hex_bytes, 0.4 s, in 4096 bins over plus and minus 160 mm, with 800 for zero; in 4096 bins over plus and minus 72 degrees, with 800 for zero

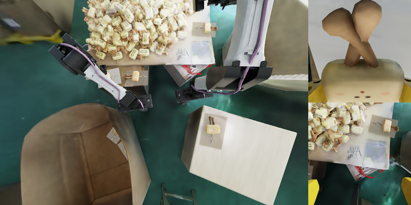R 182 418 424, -6 89 46, 99 -1 14, 94. L -415 842 300, 0 100 -4, -22 4 97, 71. Camera 866, -8 99 13, 100 8 0

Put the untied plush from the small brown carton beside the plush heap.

8008008008008008000008108066827F8806800634
